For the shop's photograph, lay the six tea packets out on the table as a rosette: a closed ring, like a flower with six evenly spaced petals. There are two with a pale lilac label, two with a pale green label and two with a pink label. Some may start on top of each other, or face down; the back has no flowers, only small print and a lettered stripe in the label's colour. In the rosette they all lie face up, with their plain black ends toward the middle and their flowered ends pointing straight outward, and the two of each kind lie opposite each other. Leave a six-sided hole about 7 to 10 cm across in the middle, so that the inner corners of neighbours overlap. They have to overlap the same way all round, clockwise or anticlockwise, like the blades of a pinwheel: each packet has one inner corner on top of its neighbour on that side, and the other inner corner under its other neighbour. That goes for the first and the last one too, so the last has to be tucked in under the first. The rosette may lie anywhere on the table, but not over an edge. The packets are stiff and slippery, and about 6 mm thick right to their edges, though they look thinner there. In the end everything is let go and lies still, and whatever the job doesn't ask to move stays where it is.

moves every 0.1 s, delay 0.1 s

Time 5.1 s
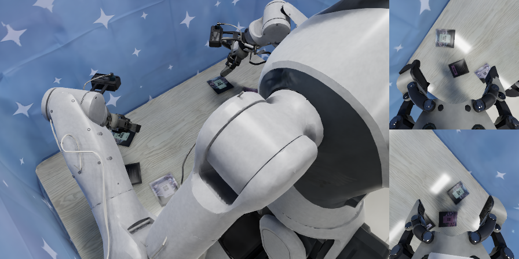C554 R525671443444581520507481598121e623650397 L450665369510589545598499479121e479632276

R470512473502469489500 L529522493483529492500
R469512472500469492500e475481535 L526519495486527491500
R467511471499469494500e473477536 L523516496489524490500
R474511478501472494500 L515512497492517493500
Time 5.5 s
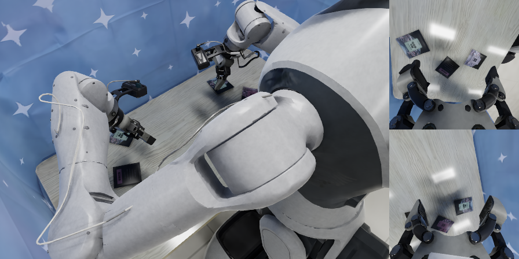C554 R512677429452588496459482590121e614644411 L463673367536592516580478443121e463616281

R475510479500474496500 L508508498495511496500
R480506482499481498500e479482518 L504503499498505498500
R486503489499488499500e487482518 L500501500
R495502500501495499500 Le495489501
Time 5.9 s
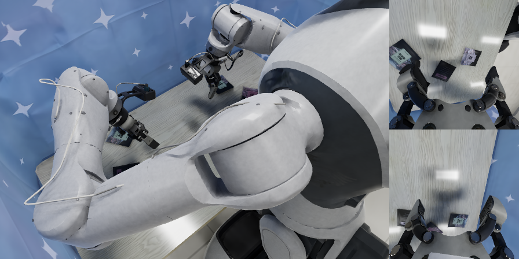C554 R504680421460590480432486572121e605637418 L467676366543590505570471435121e458610288

R499501501 Le495490501
L497500499
hold
hold
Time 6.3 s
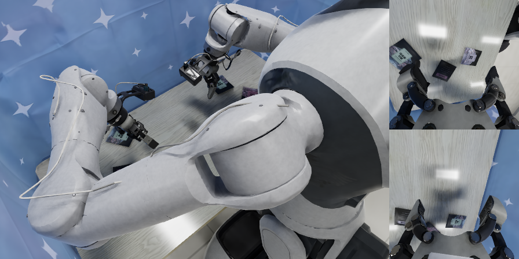C554 R503681421462590480430486570121e604635420 L466676367543590505570471435121e457608288

hold
hold
hold
R498498499499499500500e499499501
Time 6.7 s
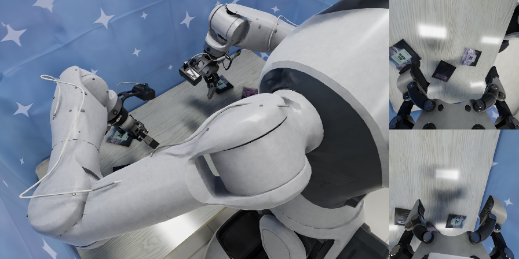C554 R503681421462590480430486570121e603635421 L467676367543590505570470435121e457608288

R495496493499497501500e497497503
R491492484499495502500e494494505
R488489474498492502500e490491507
R486486467497490502500e486487509
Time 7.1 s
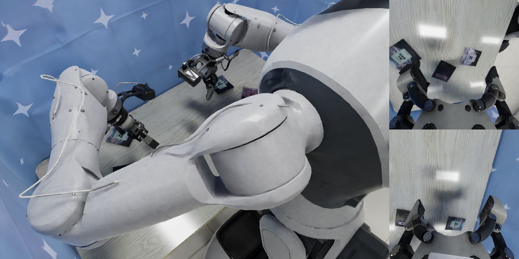C554 R501679416461589477427486567121e602633422 L467676367543590505570470435121e457608288

R486484462497489501500e484483511
R489485459497488500500e482479512
R493486456498486499500e481476512
R499490456498486498500e480473513
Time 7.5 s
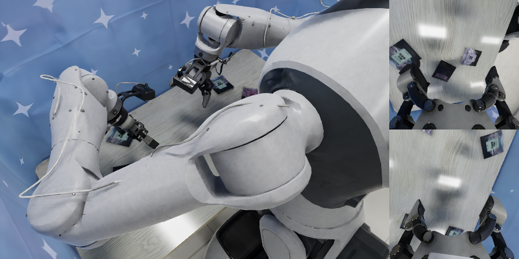C554 R496673400465587466417488555121e596626426 L466676367543590505570470435121e457608288

R504493457498486496500e480469513
R511497463499487494500e480466512
R516501470500489492500e481462511
R522506479501491490500e482460510
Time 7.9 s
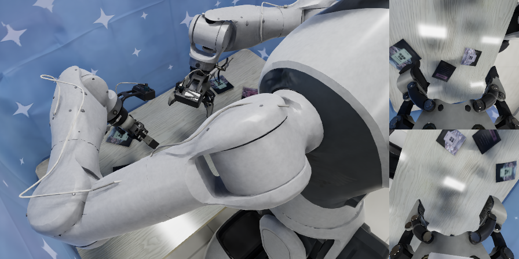C554 R499671382479587456408497539121e588614431 L466676367543590505570470435121e457608288

R526509488503493489500e484457509
R528511499504496488500e486455507
R529512510505499487500e488454505
R529512521506503487500e490453503
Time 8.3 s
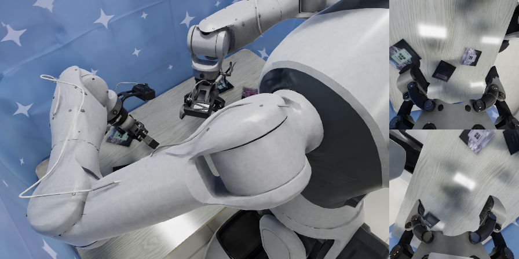C554 R511675377497590456406512532121e582597434 L466676367543590505570470435121e457608288

R528511531507506488500e493453501
R526508540508508489500e495453498
R523504546509511490500e497455496
R520501551509513491500e499457494
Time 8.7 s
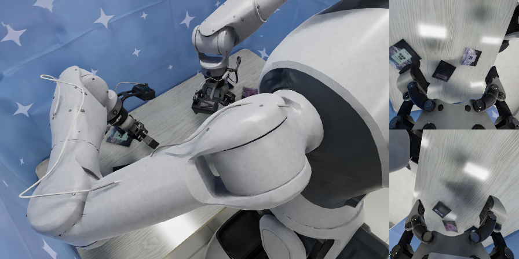C554 R522679389509592462413525543121e580579434 L466676367543590505570470435121e457608288

R518497554509514493500e500459492
R515493556510515495500e502461491
R513489555510515497500e504464491
R511487552509515498500e504468491
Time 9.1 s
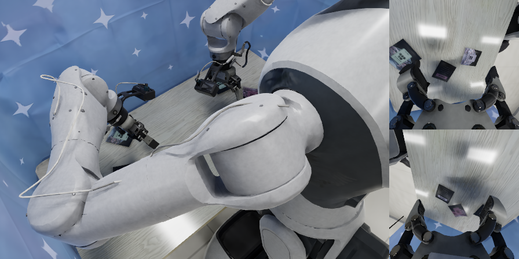C554 R529678409510595471427527563121e580564432 L466676367543590505570470435121e457608288

R509486547509514499500e504472491
R507486542508512500500e504477491
R506487533506509501500e504481493
R505490525504507501500e503487494
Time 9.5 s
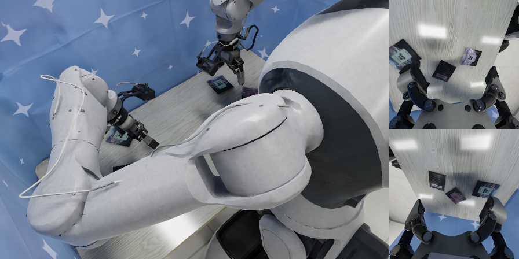C554 R533673427506598480441520578121e582554428 L466676367543590505570470435121e457608288

R502494514502504500500e501492496
R501497505e500497498
hold
hold
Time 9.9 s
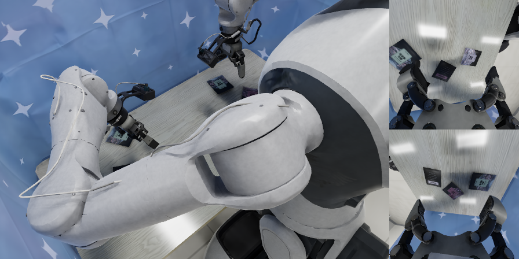C554 R534671432505598482445518581121e582551427 L466676367543590505570470435121e457608288

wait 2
L502500501e500500501
L508500503499500499500e499499503
L516500505499499497500e498498506
L524499509499499495500e497496508
L529500510498499494500e497495512
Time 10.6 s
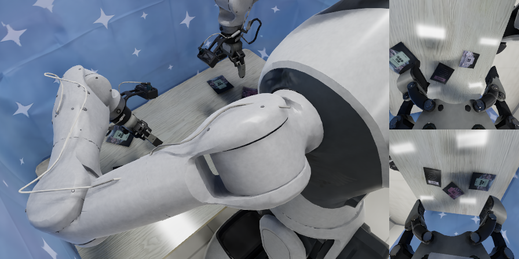C554 R534671432505598482445518581121e582551427 L470676368546589505570468436121e457607289

L533500511497499493500e496494514
L536501511496498493500e496492516
L537502510496497493500e495490517
L536503507495497494500e495488517
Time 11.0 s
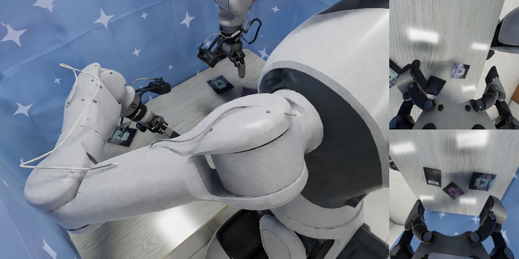C554 R534671432505598482445518581121e582551427 L484677372554584503569458441121e455604295

L533505505493495496500e495486518
L530508503492494497500e495483519
L524511500492493499500e496481519
L516514497491491501500e496479518
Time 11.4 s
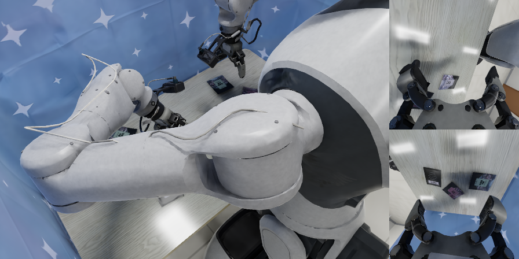C554 R534671432505598482445518581121e582551427 L496680375559581501571448453121e453598302

L508517494491490503500e497477517
L498519492491489506500e497476516
L489521489492488509500e498475514
L479521487492488511500e499473513
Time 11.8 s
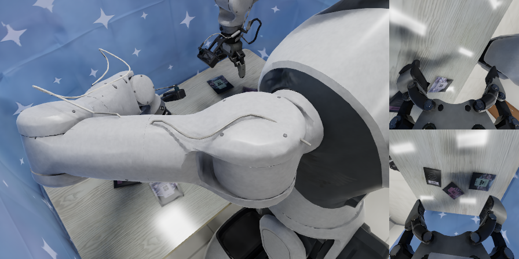C554 R534671432505598482445518581121e582551427 L498687373554584501581448473121e452589308

L470520483492487512500e500473512
L461519482494487514500e501473510
L455516480494487516500e502474508
L451512479495488516500e502475508
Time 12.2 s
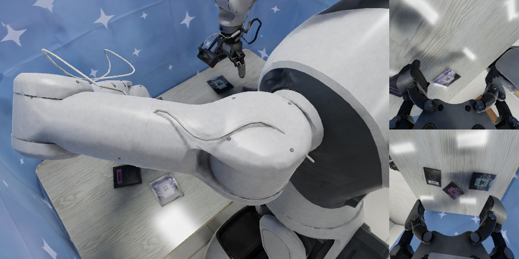C554 R534671432505598482445518581121e582551427 L484696367537593503593463495121e452579312

L449508478496489516500e503476506
L448504478496490516500e503478504
L452500479497491514500e503480503
L458497481498492512500e503483503
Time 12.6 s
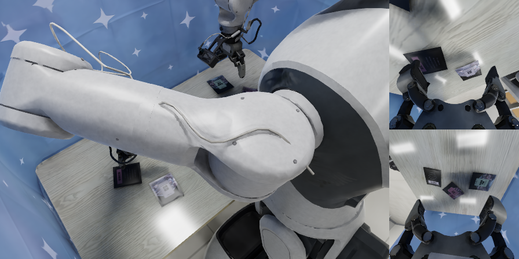C554 R534671432505598482445518581121e582551427 L462699359514599502598485513121e453570314

L465496483498494510500e503486502
L475496488498496508500e502490502
L486498493499498504500e501494501
L497499497e501498501
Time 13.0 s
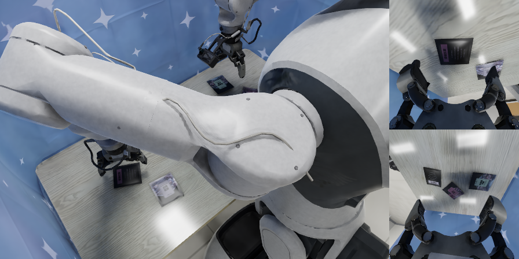C554 R534671432505598482445518581121e582551427 L448697353501600501598499521121e454564315

hold
hold
L502500500
L502500500
L502500500
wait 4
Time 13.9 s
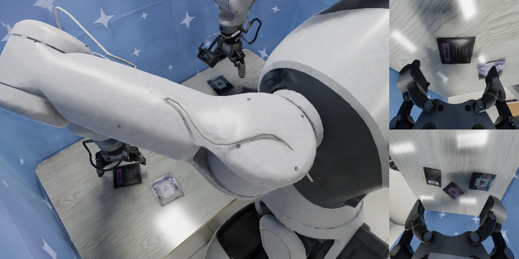C554 R534671432505598482445518581121e582551427 L448697353500600501598499522121e454564315

L501512500500500500484
L501523500500500500484
L501526498499500500490
L500523499
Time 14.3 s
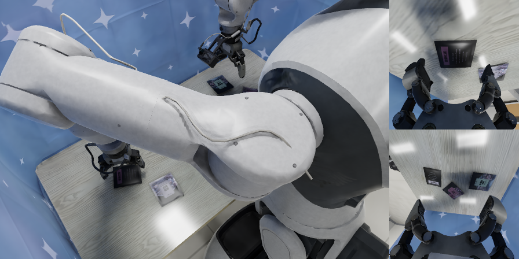C554 R534671432505598482445518581121e582551427 L448702353500600501598500521106e454568317

L500517500
L500512500
L500508500
L499506500
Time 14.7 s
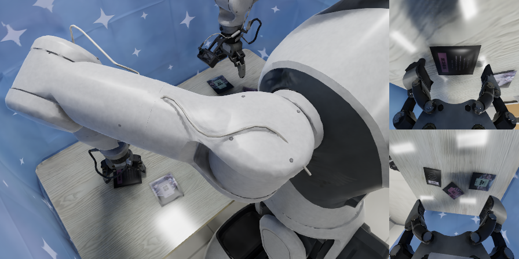C554 R534671432505598482445518581121e582551427 L448708353500600500598500521105e454573320

L499503500500500500465
L499501501500500500465
L500500501500500500478
L500501500500500500489
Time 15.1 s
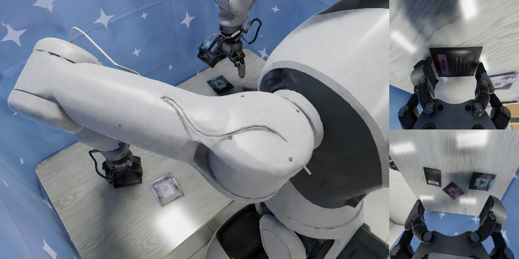C554 R534671432505598482445518581121e582551427 L448709353501600500598499521082e454574320

L499501500500500500489
L499500500500500500489
L499496500
L500491500
L500484500
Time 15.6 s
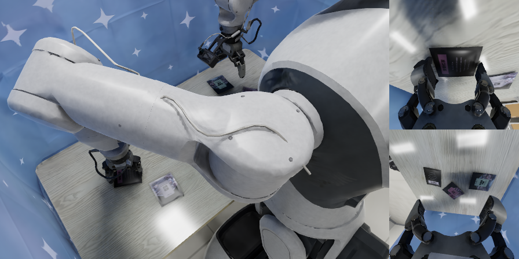C554 R534671432505598482445518581121e582551427 L448709353501600500598499521082e454573320

L499479499
L498486500
L499495500
hold
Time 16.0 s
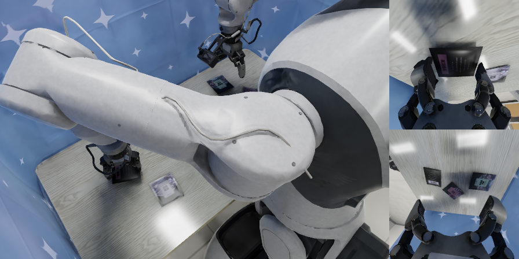C554 R534671432505598482445518581121e582551427 L448703353501600500598499521082e454568318

hold
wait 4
R496499496497506502500 L507488505506501496490
R492498491493513504500 L515477511512503492490
R487497486486521505492 L523464519520504487490
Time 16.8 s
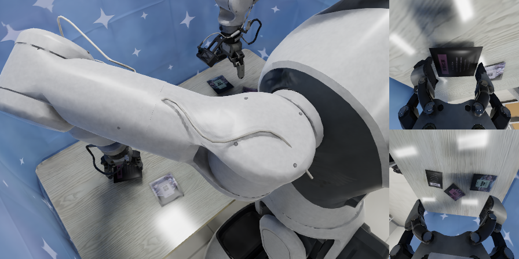C554 R533670430502598479449520584121e583551428 L451700354505600506598494519082e454567313

R483497481481526506492 L530457523525505484490
R483498482480526504490 L531457524527505484490
R483498482479526503494 L532460524528505484490
R483498482477525501491 L532465523528504484490
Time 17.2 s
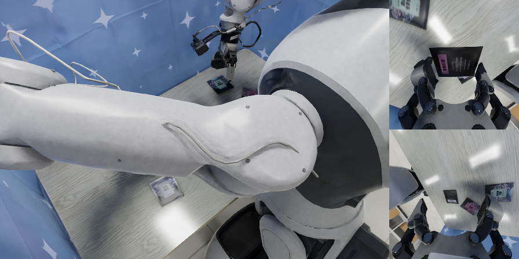C554 R526668421484588456479541589111e587555432 L463684364528588539595468504082e452563296

R484499482476524499494 L532469522528504484490
R484499482475523498492 L533474522528504485490
R484500481474522497494 L532479521528503485490
R484500482473520496491 L532484521528503485490
